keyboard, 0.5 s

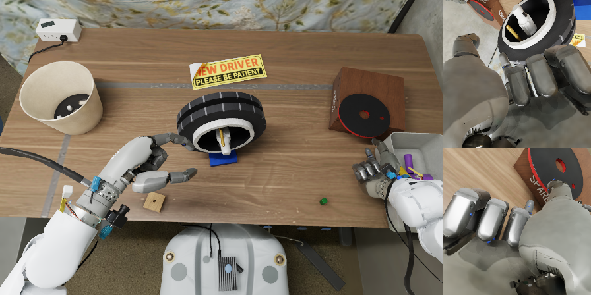R 414 723 328, -15 17 97, -5 -99 16, 34, tips -38 -151 234, -35 -197 235, -9 -152 134, 12 -153 130, 32 -156 123. L -65 538 212, 82 56 11, -16 4 99, 38, tips -56 145 228, -56 195 230, -23 155 128, -2 156 126, 18 165 120. Camera 823, 0 91 41, 100 0 0

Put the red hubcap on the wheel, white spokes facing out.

R> d1 f8 w13 k1 e2 j1 x1 L> z2
